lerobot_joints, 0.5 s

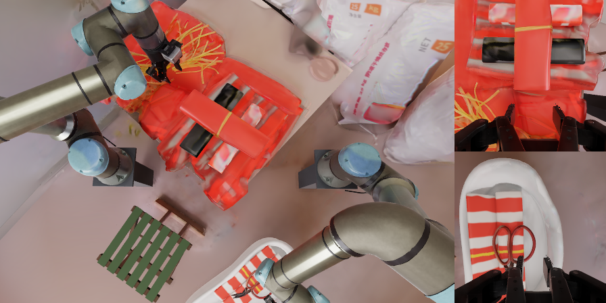R joints 231 -57 109 -142 -91 15, -523 -195 -45, 0 -1 -100, -80 -59 0, 30. L joints 32 -107 117 -104 -99 -114, 278 176 261, -10 -15 -98, -83 56 0, 55. Camera -171 -15 1084, 22 0 -98, 1 -100 0
{"right_j1.pos": 231.0, "right_j2.pos": -57.4, "right_j3.pos": 109.4, "right_j4.pos": -142.1, "right_j5.pos": -90.7, "right_j6.pos": 15.2, "right_grip.pos": 34, "left_j1.pos": 32.0, "left_j2.pos": -107.4, "left_j3.pos": 116.6, "left_j4.pos": -104.2, "left_j5.pos": -99.2, "left_j6.pos": -113.6, "left_grip.pos": 63}

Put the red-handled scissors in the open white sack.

{"done": true}
